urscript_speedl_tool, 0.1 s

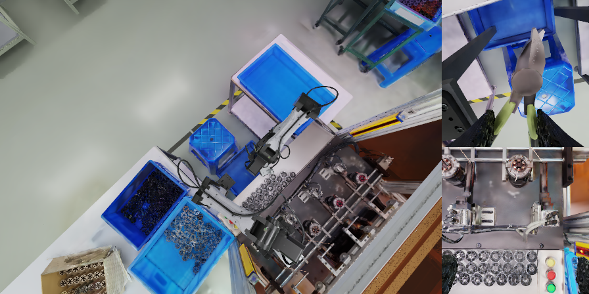R 209 763 -228, 33 87 -36, -74 0 -68, 94. L 191 1017 113, -2 100 4, -88 0 -47, 36. Camera 1075, 0 98 17, 100 0 0

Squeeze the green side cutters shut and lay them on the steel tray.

speedl(in_tool([0.000, 0.000, 0.000, 0.00, 0.00, 0.00]), a=5) # right
rq_move(0) # right
speedl(in_tool([0.085, -0.078, -0.067, -0.07, 0.00, -0.68]), a=5) # left
rq_move(255) # left
